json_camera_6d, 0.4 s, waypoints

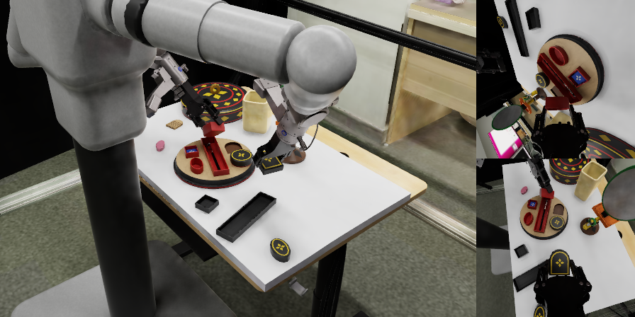R 75 3 1196, -23 44 87, 91 -23 35, 52. L -74 -95 1396, 61 76 22, -61 27 75, 57. Camera 783, 0 -83 -55
{"right": {"position": [0.075, 0.003, 1.196], "rotation": [-0.352, -0.868, 0.349, 0.908, -0.227, 0.352], "gripper": 0.052}, "left": {"position": [-0.074, -0.095, 1.396], "rotation": [-0.512, 0.586, -0.628, -0.608, 0.270, 0.747], "gripper": 0.057}}

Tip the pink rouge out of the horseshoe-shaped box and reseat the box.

{"right": {"position": [0.075, 0.003, 1.196], "rotation": [-0.354, -0.868, 0.348, 0.907, -0.228, 0.353], "gripper": 0.011}, "left": {"position": [-0.048, -0.093, 1.390], "rotation": [-0.650, 0.660, -0.375, -0.497, 0.004, 0.868], "gripper": 0.016}}
